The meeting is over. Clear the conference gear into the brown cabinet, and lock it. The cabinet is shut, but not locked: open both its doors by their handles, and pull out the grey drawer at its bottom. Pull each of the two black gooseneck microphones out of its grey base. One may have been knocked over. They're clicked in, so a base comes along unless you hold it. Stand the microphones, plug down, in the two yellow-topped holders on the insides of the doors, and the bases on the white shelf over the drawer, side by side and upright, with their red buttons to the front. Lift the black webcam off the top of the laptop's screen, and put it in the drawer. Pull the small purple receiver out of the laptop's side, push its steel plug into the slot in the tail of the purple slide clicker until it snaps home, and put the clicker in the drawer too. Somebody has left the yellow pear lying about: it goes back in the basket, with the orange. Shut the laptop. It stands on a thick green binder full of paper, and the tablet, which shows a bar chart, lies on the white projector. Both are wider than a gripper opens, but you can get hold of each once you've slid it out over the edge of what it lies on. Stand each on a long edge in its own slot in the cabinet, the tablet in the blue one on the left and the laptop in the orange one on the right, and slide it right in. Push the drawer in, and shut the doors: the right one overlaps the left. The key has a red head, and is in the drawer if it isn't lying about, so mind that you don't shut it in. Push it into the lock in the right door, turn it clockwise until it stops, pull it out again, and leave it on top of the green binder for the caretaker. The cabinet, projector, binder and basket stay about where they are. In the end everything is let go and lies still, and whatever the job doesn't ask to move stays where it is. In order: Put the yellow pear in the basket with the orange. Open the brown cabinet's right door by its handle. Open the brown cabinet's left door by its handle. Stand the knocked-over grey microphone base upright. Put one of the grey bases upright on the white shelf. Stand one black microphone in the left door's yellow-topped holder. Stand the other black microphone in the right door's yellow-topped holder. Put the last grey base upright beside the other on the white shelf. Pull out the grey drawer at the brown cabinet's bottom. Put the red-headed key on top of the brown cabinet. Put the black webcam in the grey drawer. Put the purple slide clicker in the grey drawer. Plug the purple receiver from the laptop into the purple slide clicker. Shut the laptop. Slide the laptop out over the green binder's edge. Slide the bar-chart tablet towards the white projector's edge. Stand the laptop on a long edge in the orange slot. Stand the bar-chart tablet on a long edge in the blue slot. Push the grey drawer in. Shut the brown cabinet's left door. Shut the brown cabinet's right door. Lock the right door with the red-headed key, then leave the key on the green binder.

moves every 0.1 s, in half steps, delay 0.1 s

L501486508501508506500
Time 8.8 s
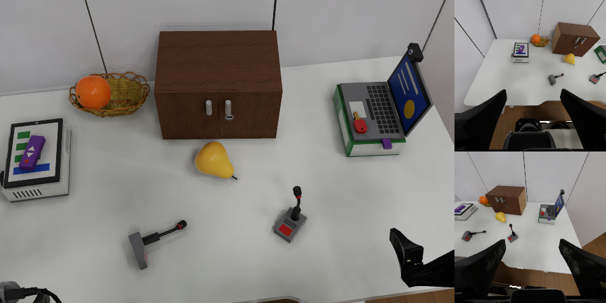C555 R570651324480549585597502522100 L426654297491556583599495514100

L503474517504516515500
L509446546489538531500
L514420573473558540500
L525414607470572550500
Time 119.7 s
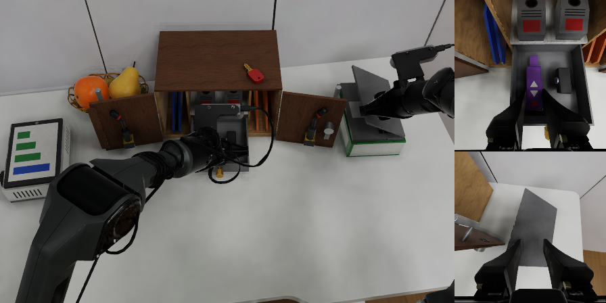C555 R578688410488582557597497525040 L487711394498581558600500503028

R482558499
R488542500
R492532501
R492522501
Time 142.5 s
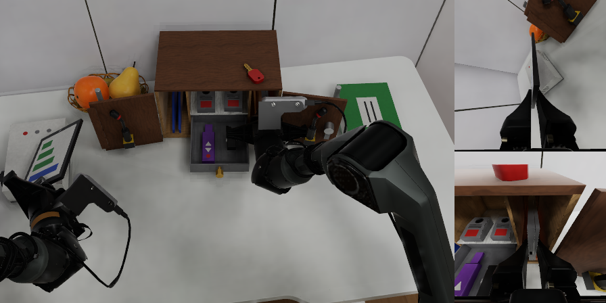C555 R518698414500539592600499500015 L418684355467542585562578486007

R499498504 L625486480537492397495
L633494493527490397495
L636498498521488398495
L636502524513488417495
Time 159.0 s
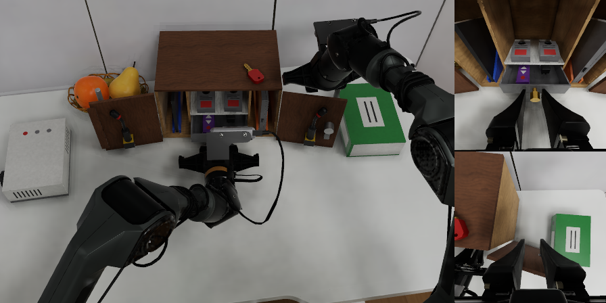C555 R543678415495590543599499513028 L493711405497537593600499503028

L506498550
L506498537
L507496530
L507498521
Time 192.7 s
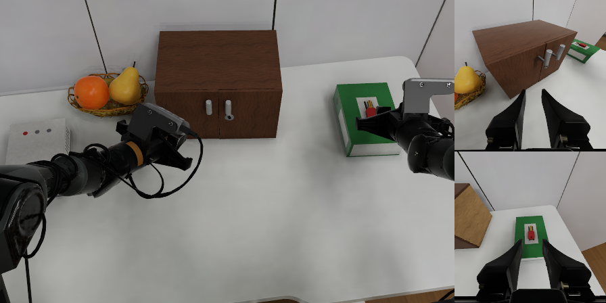C555 R578678400503556583600499497036 L473688390550545574584499445028

done
